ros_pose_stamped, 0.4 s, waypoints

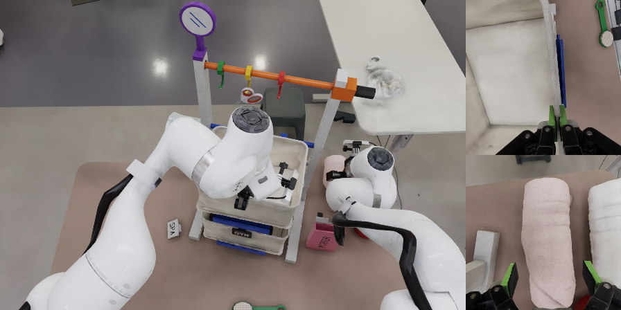R 621 -412 113, 34 -2 -94, -5 -100 0, 86. L 417 -42 393, 3 0 -100, -97 25 -3, 6. Camera 3 -10 1233, 55 0 -84, -1 -100 0
right_pose: {position: {x: 0.6214, y: -0.4122, z: 0.1130}, orientation: {x: 0.984, y: -0.025, z: 0.174, w: 0.006}}
right_gripper: {position: 0.0863}
left_pose: {position: {x: 0.4168, y: -0.0421, z: 0.3929}, orientation: {x: -0.613, y: 0.790, z: -0.010, w: 0.011}}
left_gripper: {position: 0.0064}

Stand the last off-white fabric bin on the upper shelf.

right_pose: {position: {x: 0.6214, y: -0.4122, z: 0.1130}, orientation: {x: 0.984, y: -0.025, z: 0.175, w: 0.006}}
right_gripper: {position: 0.0868}
left_pose: {position: {x: 0.4164, y: -0.0443, z: 0.3853}, orientation: {x: -0.609, y: 0.793, z: -0.014, w: 0.007}}
left_gripper: {position: 0.0000}
